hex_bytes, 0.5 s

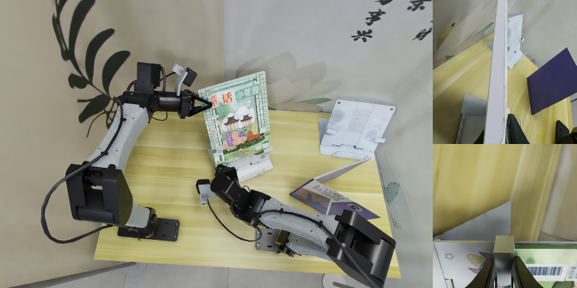R 27 790 241, -28 61 74, -22 -80 57, 15. L -17 611 390, 94 30 14, 30 -60 -74, 8. Camera 863, 2 92 39, 100 -2 0

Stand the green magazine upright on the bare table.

800800800800800800FFF8DE8037B07F980A80CFFF
